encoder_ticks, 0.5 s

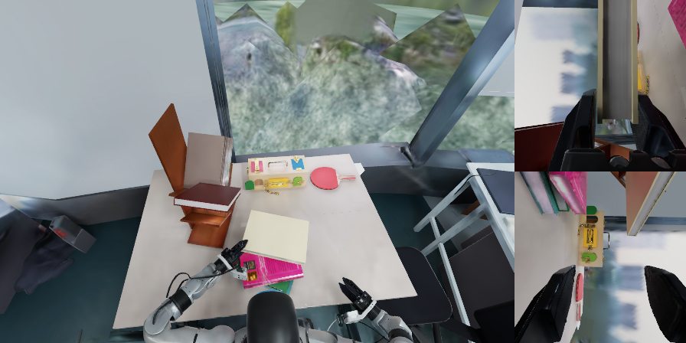R joints 53 -86 -11 8 -45 -40 -72, 186 -270 137, 80 60 -1, 1 1 100, 58. L joints -57 92 -59 -30 1 -6 14, 311 71 219, 67 -74 -7, -6 4 -100, 24. Camera -43 20 1044, 65 0 -76, -4 -100 -3
2645,1068,1926,2134,1540,1591,1232,58,1401,3098,1374,1706,2062,1984,2203,24

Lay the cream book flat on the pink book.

2645,1068,1926,2134,1540,1591,1232,58,1518,3104,1305,1856,2224,1800,2425,0
